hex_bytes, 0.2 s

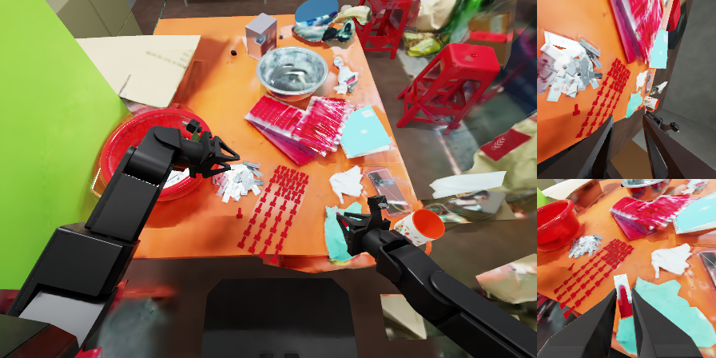R 184 525 183, -38 56 73, 92 20 32, 21. L -101 454 307, 73 65 21, 62 -76 18, 41. Base. Camera 642, -1 87 49, 100 1 0

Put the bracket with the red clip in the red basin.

93765F9C9AB387F7C4CF07CA8868C87F17EF828943800800800
